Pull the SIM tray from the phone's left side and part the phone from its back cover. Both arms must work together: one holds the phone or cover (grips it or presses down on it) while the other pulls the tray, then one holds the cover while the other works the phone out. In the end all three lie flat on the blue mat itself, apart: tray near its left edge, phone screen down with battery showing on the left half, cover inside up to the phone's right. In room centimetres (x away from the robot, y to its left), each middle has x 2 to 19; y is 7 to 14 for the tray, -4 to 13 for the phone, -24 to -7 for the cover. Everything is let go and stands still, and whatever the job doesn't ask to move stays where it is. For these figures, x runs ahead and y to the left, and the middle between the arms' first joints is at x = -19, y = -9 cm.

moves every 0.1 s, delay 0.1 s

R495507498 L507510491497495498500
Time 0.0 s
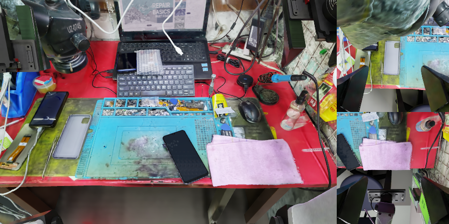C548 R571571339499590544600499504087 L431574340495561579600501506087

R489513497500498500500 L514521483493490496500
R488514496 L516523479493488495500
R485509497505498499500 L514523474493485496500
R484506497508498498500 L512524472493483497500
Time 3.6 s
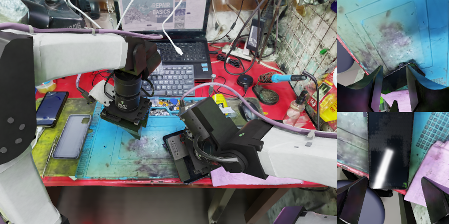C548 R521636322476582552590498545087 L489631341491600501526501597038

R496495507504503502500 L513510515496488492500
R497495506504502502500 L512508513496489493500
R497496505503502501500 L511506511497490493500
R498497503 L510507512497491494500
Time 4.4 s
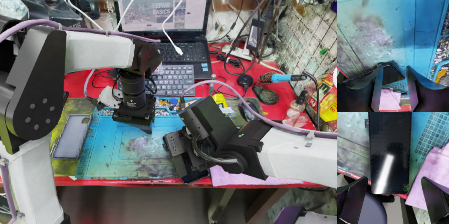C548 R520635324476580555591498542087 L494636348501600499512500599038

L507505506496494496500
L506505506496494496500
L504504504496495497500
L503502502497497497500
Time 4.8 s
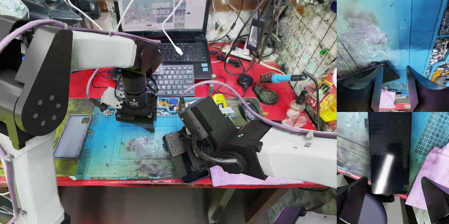C548 R520635323477580555591498542087 L496637350503600499508501600038

L502501500497498498500
L501501500497498498500
L501501499496498499500
L501501498496498499500
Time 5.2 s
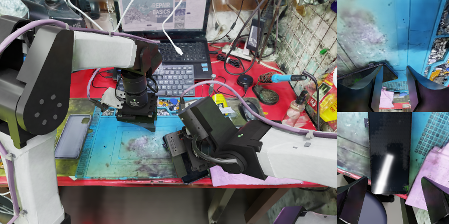C548 R520635323477580555591498542087 L497637351504600500507500600038

L500501498496498499500
L499501495496499500500
L498501494497500500500
L498500495
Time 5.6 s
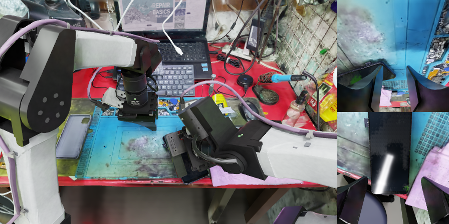C548 R520635323477580555591498542087 L497637352505600498506501600038

L498500496
L498500497
L499500498
hold
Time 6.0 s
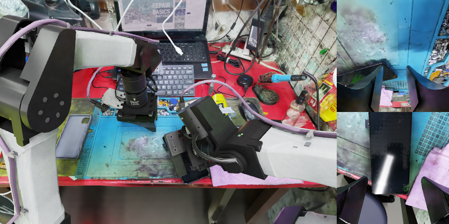C548 R520635324476580555591498542087 L497637351505600497505503600038

hold
hold
R498504495
R496508491500501500500
R497512492
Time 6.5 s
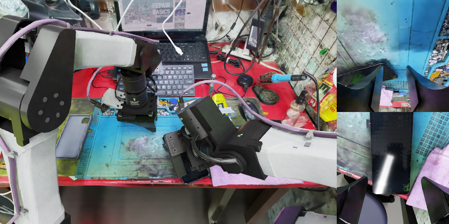C548 R518635323475580555590498544087 L497637351505600497505503600038

R502515496
R506519499500503500500
R507521498
R507520498
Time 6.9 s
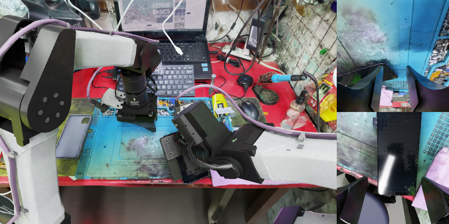C548 R517637322475580555590498543087 L497637351505600497505503600038

R506518498
R506516499
R506516498
R507516498
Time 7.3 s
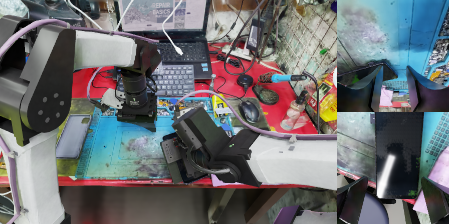C548 R517640322475580555590498543087 L497637351505600497505503600038

R507516498
R507513498
R508512497
R509512495
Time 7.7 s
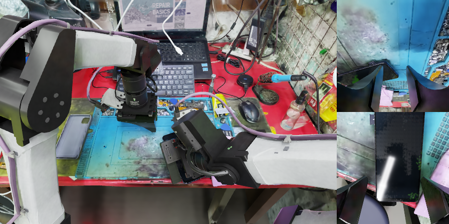C548 R516641323475579556590499543087 L497637351505600497506503600038

R509513494
R509512494498502498500
R509512494498502498500
R509512493497502498500
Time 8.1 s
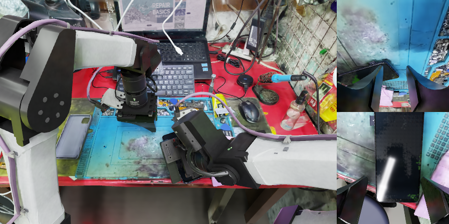C548 R516641323474578557591499542087 L497637351505600497506503600038

R509513493497501498500
R509512492497501497500
R509512492496501497500
R509512491496500497500
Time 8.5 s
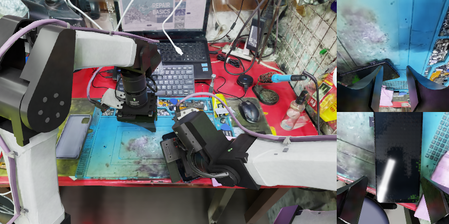C548 R516641324474577559591499542087 L497637351505600497506503600038

R509512491496500497500
R507506493496500497500
R506500494495500497500
R506497495496500497500
R507494495496500497500
R507494495496499497500
R507494495496499498500
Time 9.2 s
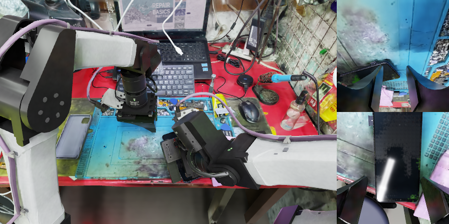C548 R518642322477579557591497542087 L497637351505600497506503600038

R502490499
R499488502
R497487503
R497487503501499502500
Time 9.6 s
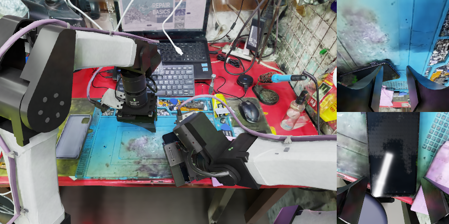C548 R519643321479581555591496541087 L497637351505600497506503600038

R496487504501499503500
R496488504502499503500
R496491504
R498496502
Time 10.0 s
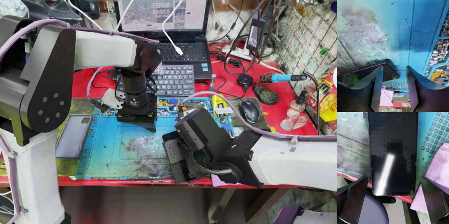C548 R519640322476580556591498541087 L497637351505600497506503600038

hold
hold
hold
hold
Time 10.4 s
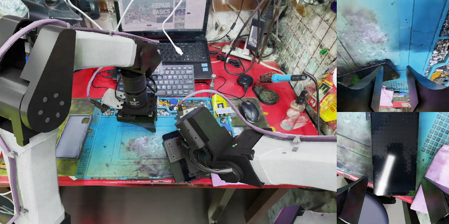C548 R518640322476580556591498542087 L497637351505600497506503600038

R500502500
R501503500
R501505500
R501507501
R501509500
R501511500
R500513500
R500515499
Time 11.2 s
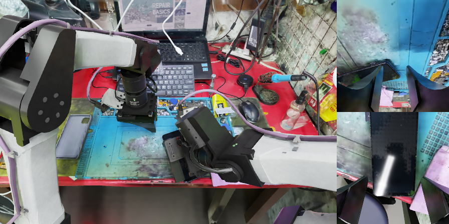C548 R518640323476579556591498542087 L497637351505600497506503600038

R501516498
R502516497
R502515497
R502514497
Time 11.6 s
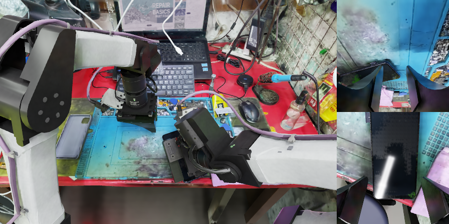C548 R518641323476579556591498542087 L497637351505600497506503600038

R503513497
R503512496
R503512496
R503512496
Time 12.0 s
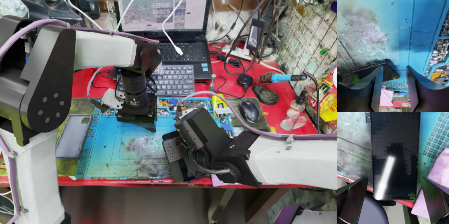C548 R518642323475579556591498542087 L497637351505600497506503600038

R503510497
R501505499
R500503499
R501503498
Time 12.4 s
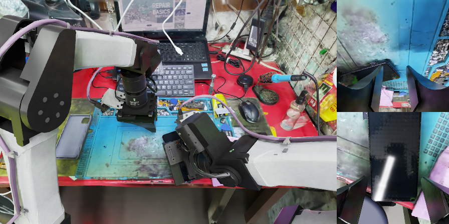C548 R518643323475579556591499542087 L497637351505600497506503600038

R502503498
R502503497
R502503497
R502501498498500498460
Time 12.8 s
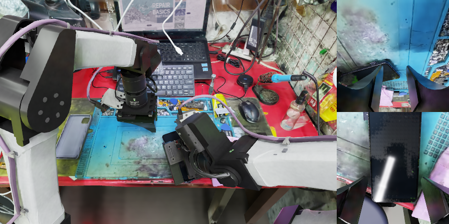C548 R518643323475578557591498542081 L497637351505600497506503600038

R502499498498500498460
R502499498498500499460
R502499498498500499460
R502499498498500498460
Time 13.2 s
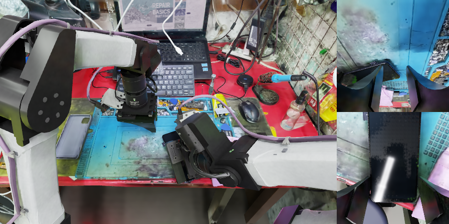C548 R518643323475578557591498542075 L497637351505600497506503600038

R501499498
R500499499498504499490
R498499501498509499490
R497499503498513499490
R496499503498516499490
R496499503498517499490
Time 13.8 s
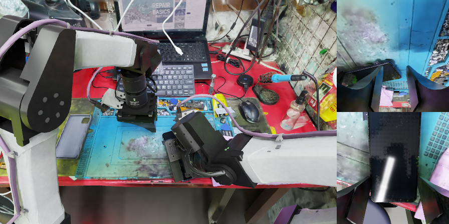C548 R517643324479579558593498536075 L497637351505600497506503600038

R497499503498518499490
R498499503498519499490
R499499503498519499490
R499499503498520499490 L502503500
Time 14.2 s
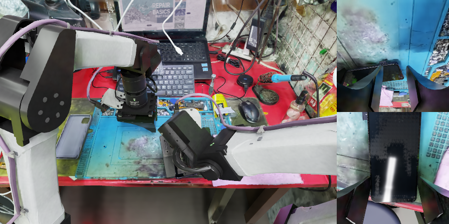C548 R514643326488579560598498522075 L497637351505600497506503600038

R499499503499520499490 L504505500
R499499502499519499490 L505507500
R499499502499518498490 L506509500
R501499501499514498490 L505509499
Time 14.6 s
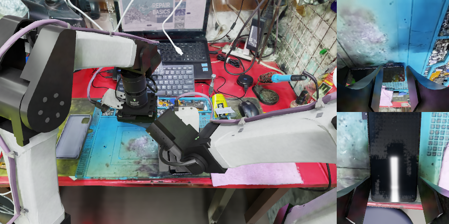C548 R512643327497580560600499507075 L497637351506600498506502600038

R502499500499510498490 L506511498
R504499498499507498490 L506512499
R504499498500505498490 L506512499
R503499498500504498490 L504511499498498501500
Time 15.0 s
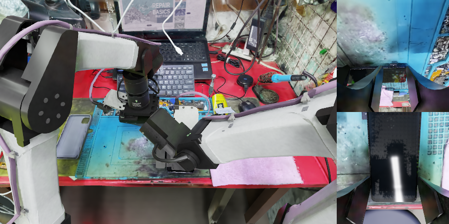C548 R511643328500580560600499500075 L499638351506600499507501600038

R503499498499503498490 L502511498497498501500
R503499497499502498490 L501512498497498502500
R503499498 L501512498497499502500
R502498499 L501512498497499502500
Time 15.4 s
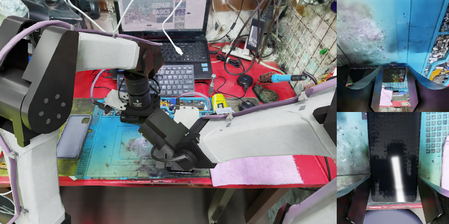C548 R512643327503580560600498497075 L499639351506600498506501600038

R501498500 L501510498497499501500
L501506499
hold
hold
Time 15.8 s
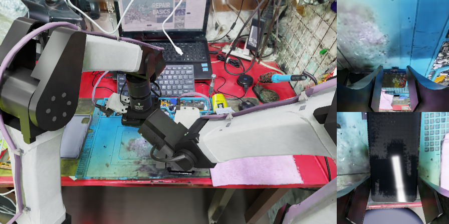C548 R512643327503580560600498497075 L499641350505600496505504600038

hold
hold
hold
hold
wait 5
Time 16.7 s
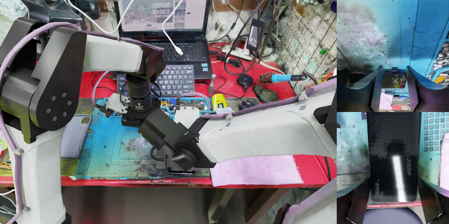C548 R512643327504580559600497497075 L499641350505600496505504600038

hold
L506500499
L511501498
L513501498
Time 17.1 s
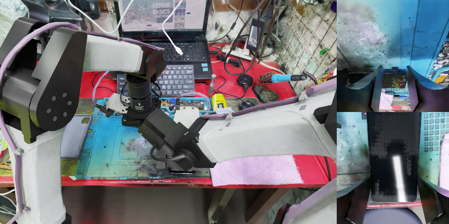C548 R512643327504580559600497498075 L500641350505600496506504600038

L512502500
L509502502
L507502503
L506501503
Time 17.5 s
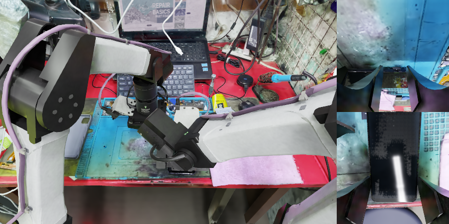C548 R512643327504580559600497498075 L504643349504600495506504600038

L506501503
L505501503
L503502503
L502503503
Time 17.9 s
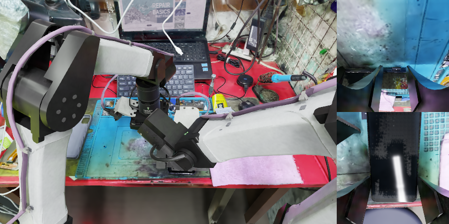C548 R512643327504580559600497498075 L505644349504600496506504600038

L501503503
L500503502
hold
hold
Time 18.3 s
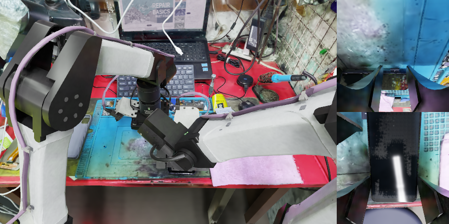C548 R512643327504580559600497498075 L505644350505600497506503600038

hold
hold
hold
L500501499500499500488
L502502499500499500488
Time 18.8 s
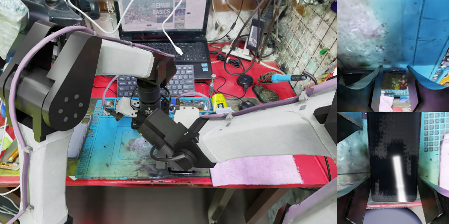C548 R512643327504580559600497498075 L505644350505600497505503600033

L501502499500499500493
L501502498
L500502497499500501474
L500502497499501501474
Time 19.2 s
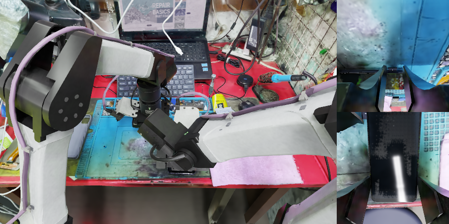C548 R512643327504580559600497498075 L506645350505600498504502600006

L500502497499501501488
L500501497
L500501497
L500501497
L500501497
L500501497
L496500498499500502500
L493500498499500503500
L489499499499500504500
L485499499499500505500
L480499499499500505500
L476499499499500504500
L472499499499500503500
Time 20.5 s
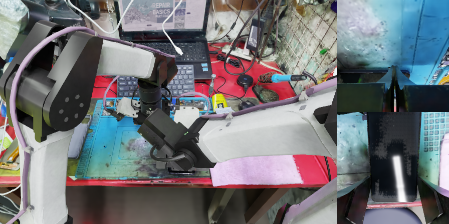C548 R512643327504580559600497498075 L506645350505600497505502600000

L469500499
L470499498499500502500
L475496500
L477496500
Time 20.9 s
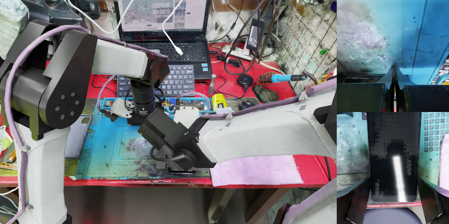C548 R512643327504580559600497498075 L501645350506600495505505600000

L477496500
L476496500502500502500
L475496501
L477496501502500502500
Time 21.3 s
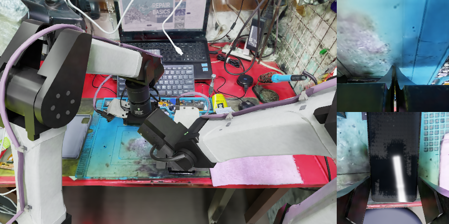C548 R512643327504580559600497498075 L498645349508600494505505600000

L481496502502500503500
L484496501502500503500
L485496501503500503500
L485496501503499503500
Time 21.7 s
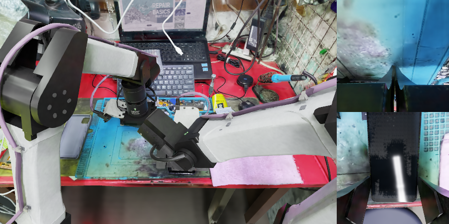C548 R512643327504580559600497498075 L497645349508600494506505600000

L485496501502499503500
L488496502502499503500
L491496502502500502500
L492496501
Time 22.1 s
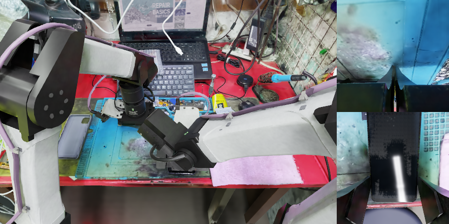C548 R512643327504580559600497498075 L495645349507600495505505600000

L493496501
L495496502
L499496502
L501496501
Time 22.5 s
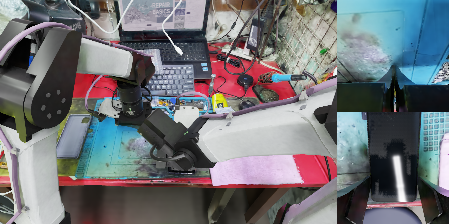C548 R512643327504580559600497498075 L493645350505600496505504600000

L502496501
L502496501
L503496501
L503497500
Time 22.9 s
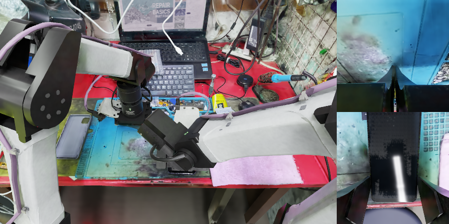C548 R513643327504580559600497498075 L493645350504600496505504600000

L503497500
L503498500
L502499500
L502499500
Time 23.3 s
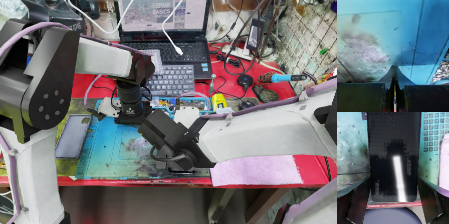C548 R513643327504580559600497498075 L493645350505600497505503600000

L502500500
hold
L508499500499500500538
L514498499500500500538
L522498499500500500527
L528499500
L523500501
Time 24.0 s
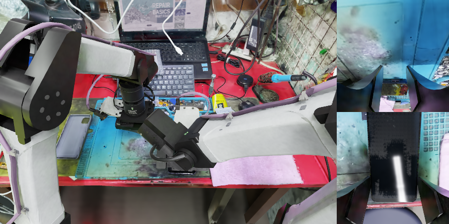C548 R513643327504580559600497498075 L497643350505600498507502600037

L520504500498498500500
L516509499497497501500
L514511498496497501500
L515515497496498502500
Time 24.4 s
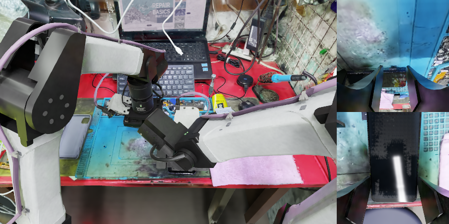C548 R513643327504580559600497498075 L502641351506600500507500600037

L512517497496498502500
L510516498496498502500
L510515499497498501500
L510515500497498501500
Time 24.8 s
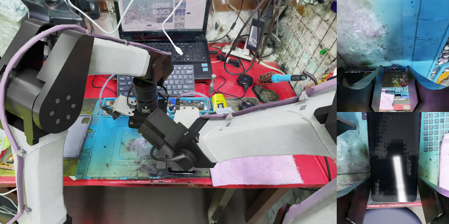C548 R513643327504580559600497498075 L504643350506600499506501600037

L510515499497498501500
L511515500497499501500
L510514500
L510513500
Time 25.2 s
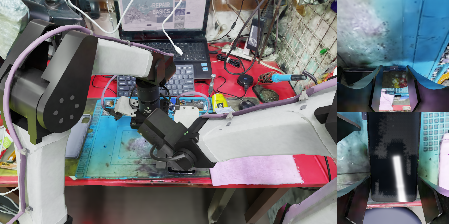C548 R513643327504580559600497498075 L506643350505600498506501600037

L508513500
L507513500
L506513500
L506512500
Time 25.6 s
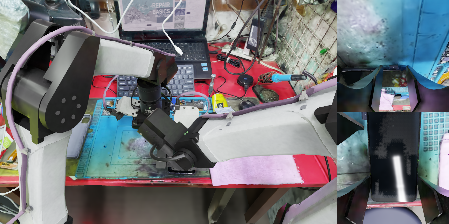C548 R513643327504580559600497498075 L506644350505600498506501600037

L506512500
L505511499
L503508498
L503504499
